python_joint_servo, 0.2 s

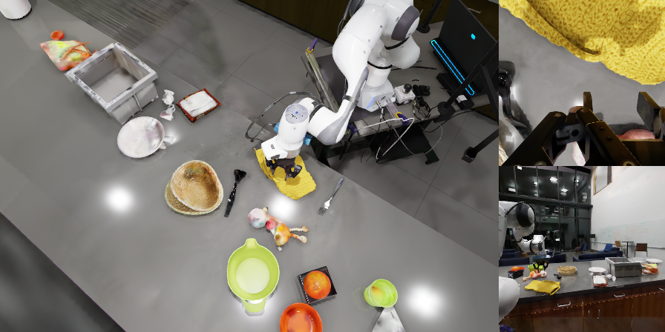R joints 29 23 4 -104 0 135 -15, 572 371 124, 11 9 -99, -74 68 -2, 50. Camera 809 853 1235, -11 -44 -89, -96 26 -2
arm.servo_j([0.502, 0.402, 0.075, -1.811, -0.008, 2.358, -0.259])
arm.gripper.move(0.050)

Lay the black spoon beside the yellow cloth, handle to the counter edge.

arm.servo_j([0.417, 0.474, 0.101, -1.728, 0.058, 2.377, -0.444])
